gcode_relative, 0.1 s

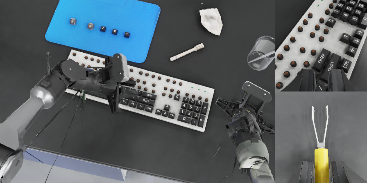R 487 -275 46, 56 -19 -81, -31 -95 2, 13. L 459 53 100, 25 -70 -66, -94 -34 1, 11. Camera 114 -38 990, 36 8 -93, 21 -98 0

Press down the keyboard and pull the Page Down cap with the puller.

T1 G91 G1 X0.3 Y0.1 Z1.5 A0.0 B0.0 C0.0 S0.0
T2 G91 G1 X-0.1 Y0.0 Z-1.4 A0.1 B0.0 C-0.2 S10.3
